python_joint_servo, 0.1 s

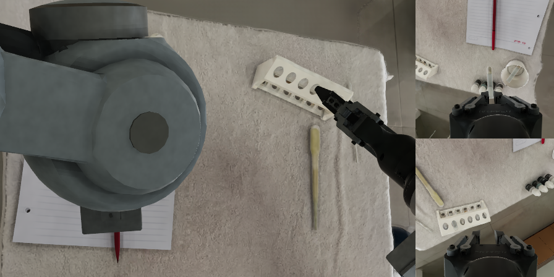R joints -72 -7 14 118 -50 16 -22, 470 -363 136, 62 22 -76, 18 90 40, 27. L joints -29 -69 73 -108 12 17 66, 442 -88 155, 35 -22 -91, -16 95 -28, 10. Camera 281 24 700, 18 -37 -91, 9 -92 39
right.servo_j([-1.264, -0.121, 0.247, 2.053, -0.874, 0.287, -0.384])
right.gripper.move(0.027)
left.servo_j([-0.506, -1.213, 1.274, -1.883, 0.210, 0.297, 1.154])
left.gripper.move(0.010)

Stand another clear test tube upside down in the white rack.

right.servo_j([-1.209, -0.250, 0.041, 2.114, -0.813, 0.062, -0.168])
right.gripper.move(0.028)
left.servo_j([-0.479, -1.192, 1.231, -1.853, 0.146, 0.313, 1.139])
left.gripper.move(0.004)
